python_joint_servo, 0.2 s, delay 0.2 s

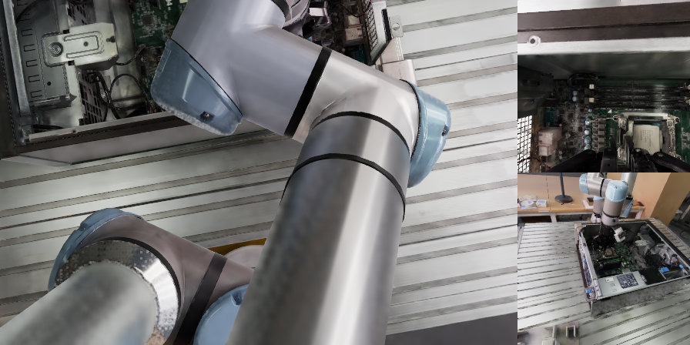R joints 56 -98 142 -133 -93 -34, 329 -78 68, -2 -3 -100, -1 100 -3, 15. Camera 147 -27 748, 3 -1 -100, -17 -99 0
arm.servo_j([0.975, -1.711, 2.478, -2.314, -1.630, -0.596])
arm.gripper.move(0.015)

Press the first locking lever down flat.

arm.servo_j([1.015, -1.667, 2.405, -2.223, -1.898, -0.558])
arm.gripper.move(0.000)
